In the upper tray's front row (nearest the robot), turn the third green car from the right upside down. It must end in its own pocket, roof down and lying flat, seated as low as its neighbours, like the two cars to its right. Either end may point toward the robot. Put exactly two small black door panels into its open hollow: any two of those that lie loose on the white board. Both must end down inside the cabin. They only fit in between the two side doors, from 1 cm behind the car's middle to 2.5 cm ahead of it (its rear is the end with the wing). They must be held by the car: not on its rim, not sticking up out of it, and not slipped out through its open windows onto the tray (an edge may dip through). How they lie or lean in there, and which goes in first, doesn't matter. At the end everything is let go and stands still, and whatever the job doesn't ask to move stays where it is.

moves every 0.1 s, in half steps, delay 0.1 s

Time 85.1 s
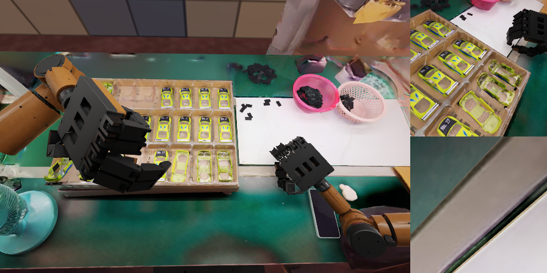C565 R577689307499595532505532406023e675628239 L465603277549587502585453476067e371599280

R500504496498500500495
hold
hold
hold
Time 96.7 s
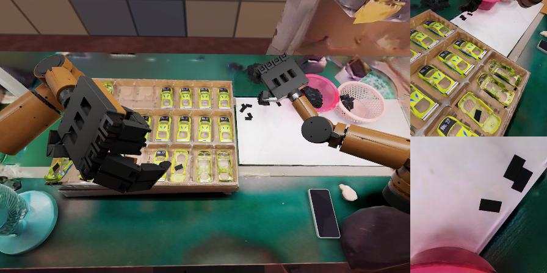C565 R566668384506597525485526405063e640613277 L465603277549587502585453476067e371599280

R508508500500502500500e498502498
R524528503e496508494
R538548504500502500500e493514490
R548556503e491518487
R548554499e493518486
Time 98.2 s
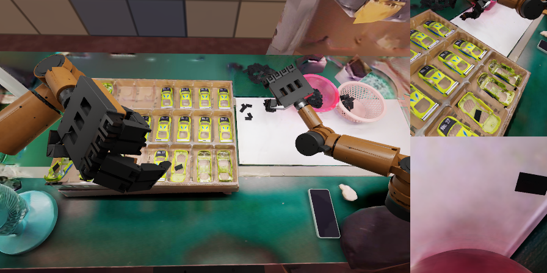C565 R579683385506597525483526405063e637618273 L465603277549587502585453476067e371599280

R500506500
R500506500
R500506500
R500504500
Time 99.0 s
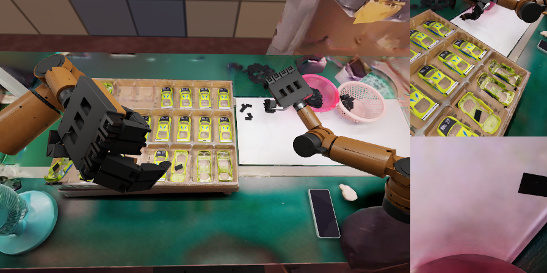C565 R579685385506597525483526405063e635619273 L465603277549587502585453476067e371599280

hold
R500504500
R500504500
R500500500
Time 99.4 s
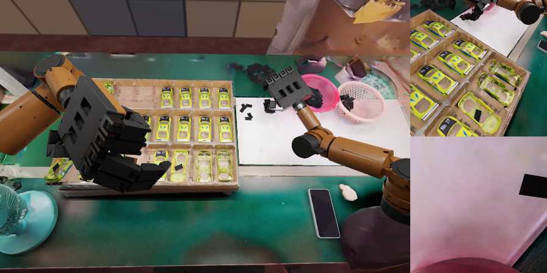C565 R579685385506597525483526405063e633619272 L465603277549587502585453476067e371599280

R500500500
hold
hold
hold
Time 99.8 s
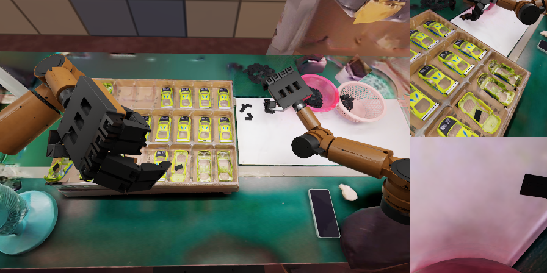C565 R579685385506597525483526405063e633619272 L465603277549587502585453476067e371599280

hold
R500502498500498500500
R501502486
R501502476
R502502472
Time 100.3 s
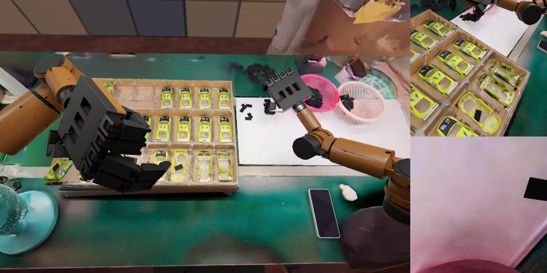C565 R579686383506596525484526405063e636619272 L465603277549587502585453476067e371599280

R502502474
R502500474
R502500472
R502502472
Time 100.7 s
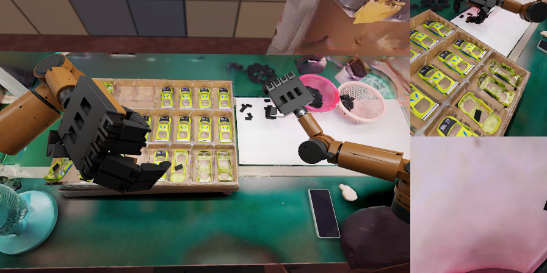C565 R579686377506597525484526405063e643619271 L465603277549587502585453476067e371599280

R502502472
R502500472
R501500482
R500492492
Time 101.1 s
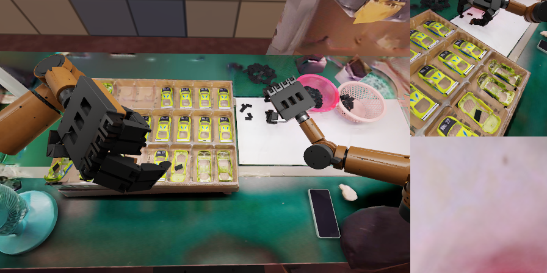C565 R579686372506597525484526405063e648620270 L465603277549587502585453476067e371599280

R500482498
R497486512500492500500
R493494524500484500500
R494498528500484500500
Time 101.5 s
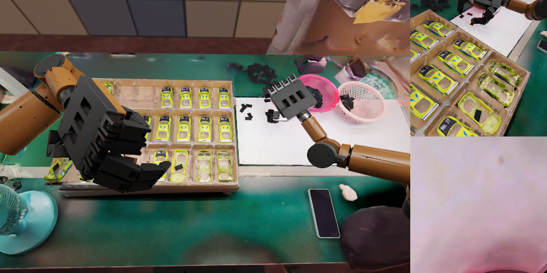C565 R578683372504597525488525404063e650618271 L465603277549587502585453476067e371599280

R497498524502488500500
R495504520502482498500
R491510519500472498500
R497512514502482496500
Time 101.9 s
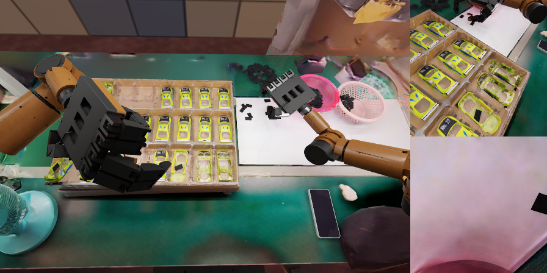C565 R577684377499597525501525403063e645617272 L465603277549587502585453476067e371599280

R502514504502496494500
R498512494
R499506492
R501504488
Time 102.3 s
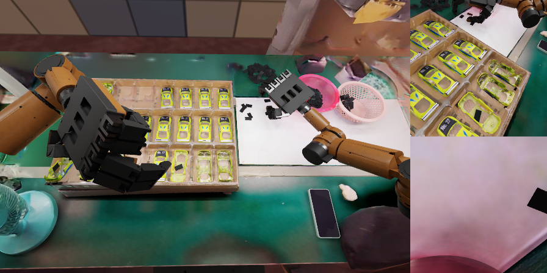C565 R576686378500597526506526404063e640618272 L465603277549587502585453476067e371599280

R501506484
R501504476500502502500
R502502472500506502500
R502500470498508502500
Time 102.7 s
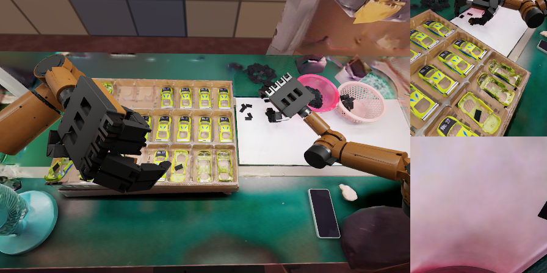C565 R577687374501596527505527404062e645618271 L465603277549587502585453476067e371599280

R501500478
R501500480498504502500
R502502474500506500500
R502502470500508502500
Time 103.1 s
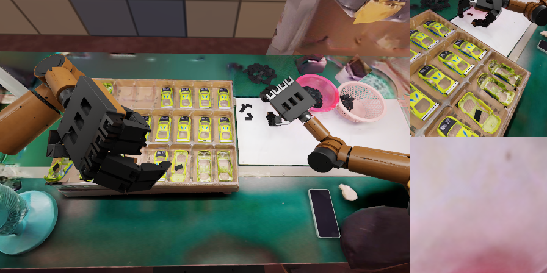C565 R577686369502596526500526404062e651619270 L465603277549587502585453476067e371599280

R502502470498508502500
R502500470498508502500
R502500472500508502500
R500502476500506502500
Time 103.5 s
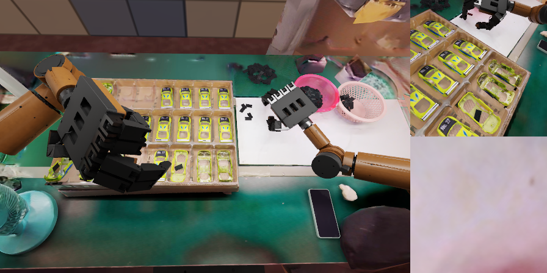C565 R578686363504596526494526404063e655620267 L465603277549587502585453476067e371599280

R500502476
R500502472498502500500
R500502470
R498500470
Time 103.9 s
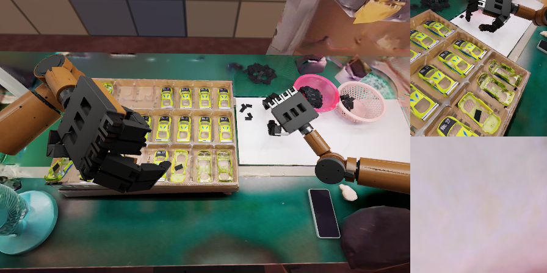C565 R578686358504597526491526404062e658621265 L465603277549587502585453476067e371599280

R500500472
R500500472500502502500
R500502472
R499502482
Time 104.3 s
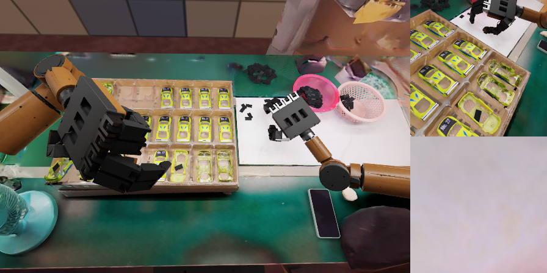C565 R578686352504597526490526404063e660622263 L465603277549587502585453476067e371599280

R499502482
R500500476
R500500472
R500502470
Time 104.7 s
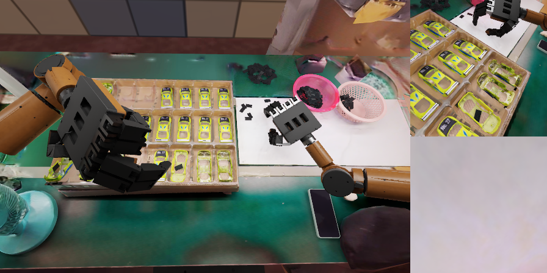C565 R578686347504597526490526404063e662623261 L465603277549587502585453476067e371599280

R498502470
R498502472
R500500472
R499500484
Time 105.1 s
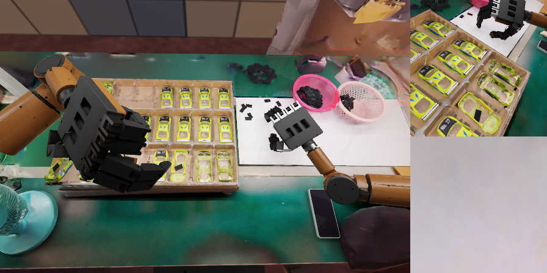C565 R577686341504597526490526404063e664623259 L465603277549587502585453476067e371599280

R499502482
R500500474
R500502472
R500502472
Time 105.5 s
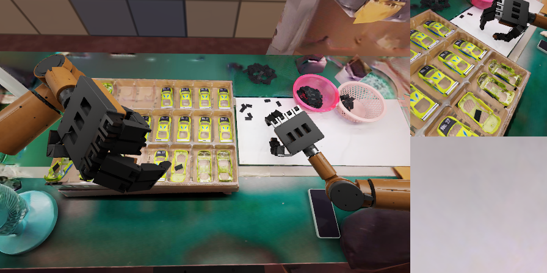C565 R577686337504597526490526404063e665624257 L465603277549587502585453476067e371599280

R498500470
R498500472e504500498
R500502474
R499502482
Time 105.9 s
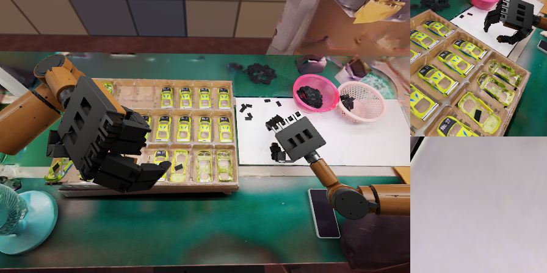C565 R577686331504597526490526404063e667624255 L465603277549587502585453476067e371599280

R499502484
R499500482
R499500482
R499502484
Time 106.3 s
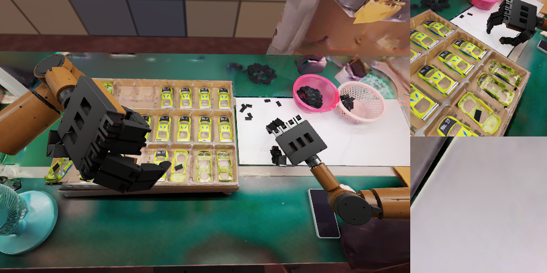C565 R577686327504597526490526404063e667625254 L465603277549587502585453476067e371599280

R499502486
R499500486
R499500486
R499502488
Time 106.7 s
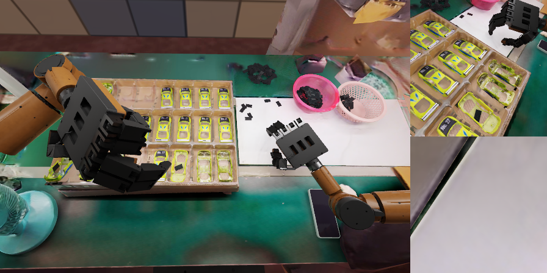C565 R577686325504597526490526404063e668625253 L465603277549587502585453476067e371599280

R499502490
R499500492
R499500492
R499500492
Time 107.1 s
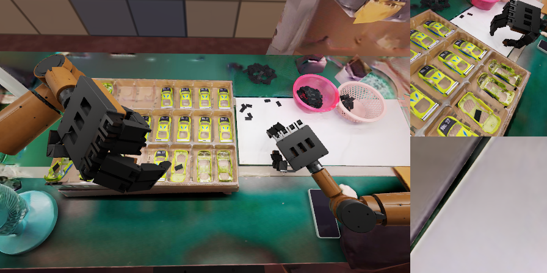C565 R577686323504597526490526404063e668625252 L465603277549587502585453476067e371599280

R500502492
R500502494
R498500494
R498500494
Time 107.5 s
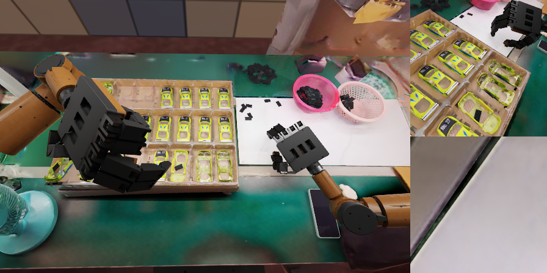C565 R577686322504597526490526404063e668626252 L465603277549587502585453476067e371599280

R498500494
R498500494
R500502494
R500502494
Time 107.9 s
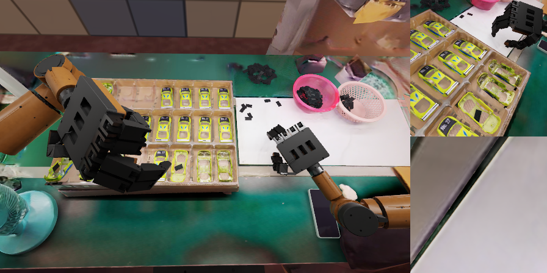C565 R577686320504597526490526404063e668626251 L465603277549587502585453476067e371599280

R498500494
R498500494e501506488
R498500494e501508486
R500502496
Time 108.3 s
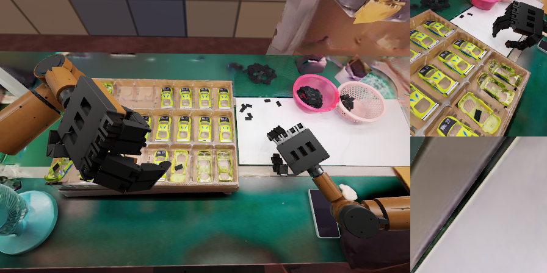C565 R577686319504597526490526404063e669626250 L465603277549587502585453476067e371599280

hold
hold
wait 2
R501500486500504500500
R502500474500508500500
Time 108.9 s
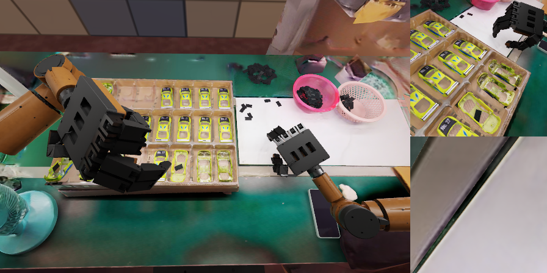C565 R577686319504597526489526404063e669627249 L465603277549587502585453476067e371599280

R500502472498506502500
R500502474500506502500
R499500480
R497498492
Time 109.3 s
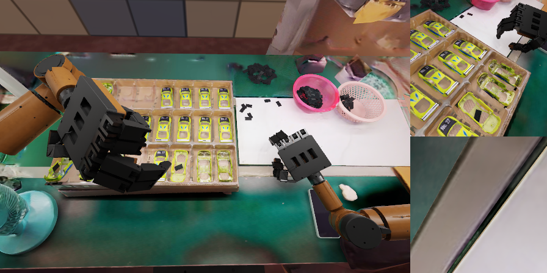C565 R578686314506596526484526405063e668629246 L465603277549587502585453476067e371599280

R500496504
R500490504500500500495
R500484502500500500495
R496488496506490500491e515496489
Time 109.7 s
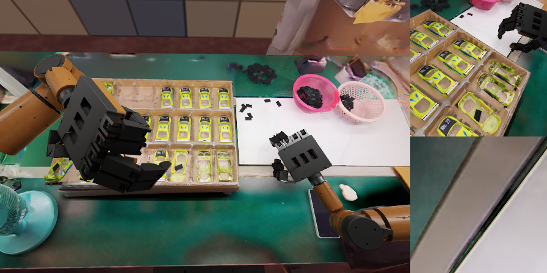C565 R578685313506597525484526405058e668629245 L465603277549587502585453476067e371599280

R493494492510482499492e521494487
R498500494506490498500
R500502494504496500493
R499502490502496500493
